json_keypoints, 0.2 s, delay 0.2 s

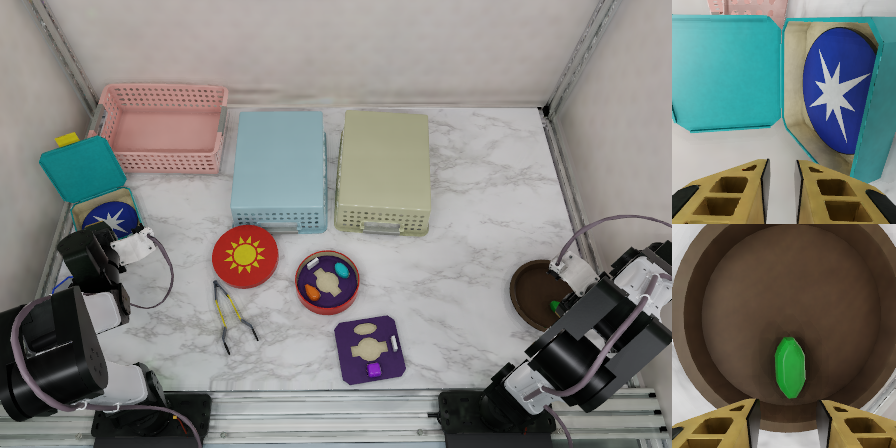R 183 -469 67, 26 6 -96, 62 -77 12, 31. L 330 442 94, 84 35 -42, -39 -16 -91, 13. Camera -170 -2 969, 51 -2 -86, -1 -100 1
{"right": {"points": [151.7, -476.4, 182.9, 166.7, -448.9, 64.3, 198.7, -488.4, 70.2]}, "left": {"points": [229.8, 399.7, 144.4, 323.9, 438.9, 78.9, 336.8, 444.4, 109.3]}}

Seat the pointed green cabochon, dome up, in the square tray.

{"right": {"points": [155.7, -484.1, 185.4, 174.8, -456.4, 67.5, 207.1, -493.8, 74.5]}, "left": {"points": [229.8, 399.7, 144.2, 323.9, 438.9, 78.7, 336.7, 444.4, 108.9]}}
